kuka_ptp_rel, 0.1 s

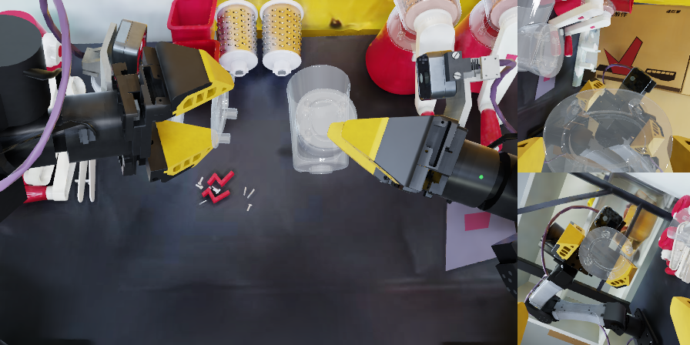R joints 26 61 16 56 -47 74, 210 -75 267, 29 95 13, 43 -1 -90, 92. L joints -31 61 42 0 40 -83, 230 50 269, 29 -92 -26, 18 -21 96, 76. Camera -14 4 726, 37 0 -93, 1 -100 0

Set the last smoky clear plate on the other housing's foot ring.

R: PTP_REL {A1 -1.82, A2 -1.53, A3 0.01, A4 -3.07, A5 -1.59, A6 1.75}
R: GRIP(92.5)
L: PTP_REL {A1 1.13, A2 2.10, A3 3.88, A4 -6.75, A5 -1.15, A6 5.33}
L: GRIP(57.6)
